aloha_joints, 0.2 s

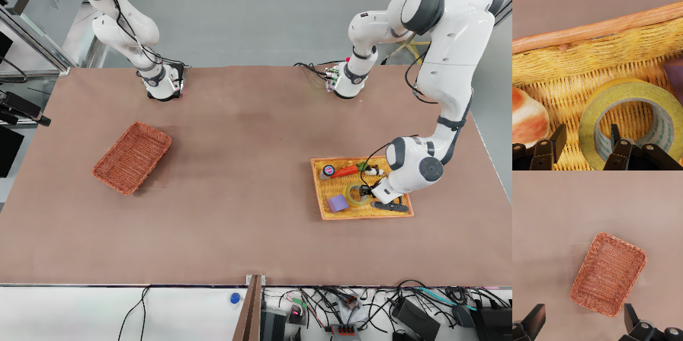R joints -3 0 -2 -84 2 83 1, 542 -555 514, -3 2 -100, -6 -100 -2, 84. L joints 0 33 -2 -109 1 143 6, 627 515 52, 1 0 -100, -15 -99 0, 48. Camera 827 27 938, -34 -2 -94, 0 100 -2
[-0.005, 0.570, -0.041, -1.897, 0.026, 2.488, 0.109, 0.57, -0.048, 0.000, -0.040, -1.475, 0.031, 1.452, 0.016, 1.00]

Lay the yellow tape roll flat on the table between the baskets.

[-0.003, 0.611, -0.043, -1.864, 0.024, 2.494, 0.111, 0.53, -0.048, 0.000, -0.040, -1.475, 0.031, 1.452, 0.016, 0.99]
